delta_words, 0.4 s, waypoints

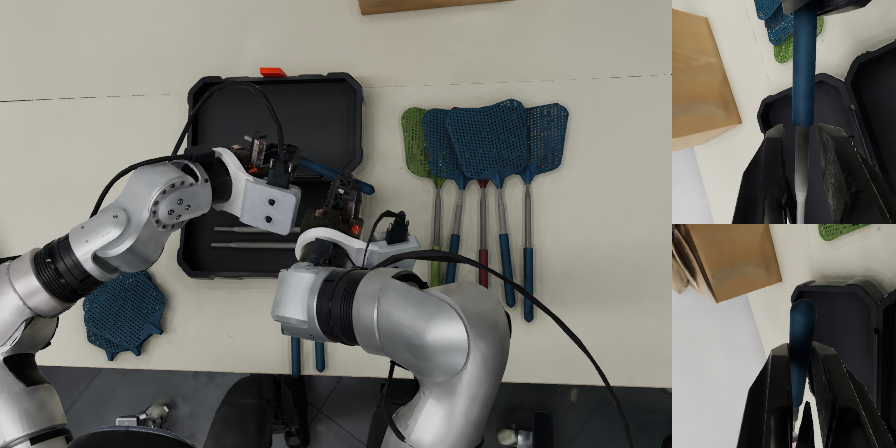R -111 694 209, 12 52 85, -23 84 -49, 12. L -173 692 240, 56 73 39, -34 63 -70, 18. Camera 864, -17 96 23, 98 17 0

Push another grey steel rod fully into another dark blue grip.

R right 0 tipaway 0 close 12 L up 1 near 1 cw 1 open 2
